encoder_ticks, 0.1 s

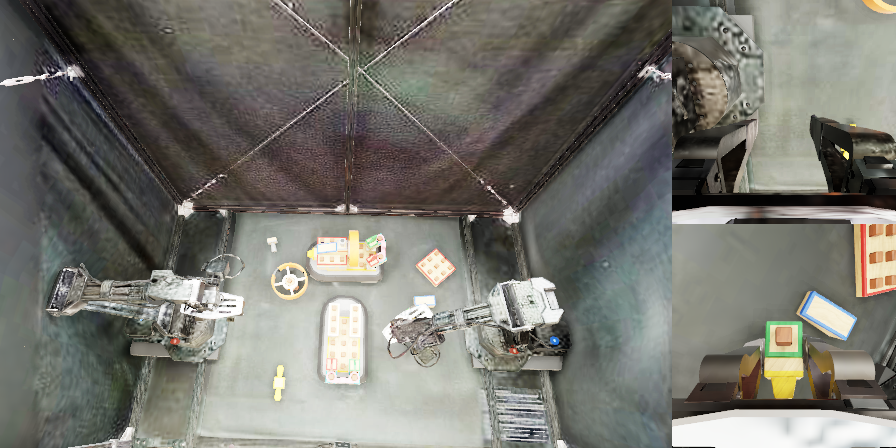R joints 6 8 33 -22 69 -104, 47 -198 56, 38 -28 -88, 46 -77 44, 31. L joints 1 -44 43 0 90 -90, -2 334 200, 0 -1 -100, 0 -100 1, 45. Camera -219 19 1228, 44 2 -90, 3 -100 0
2119,2144,2426,1794,2833,860,31,2062,1547,2536,2045,3073,1026,45

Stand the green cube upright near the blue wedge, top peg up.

2136,2099,2479,1687,2763,969,0,2062,1547,2536,2045,3073,1026,46
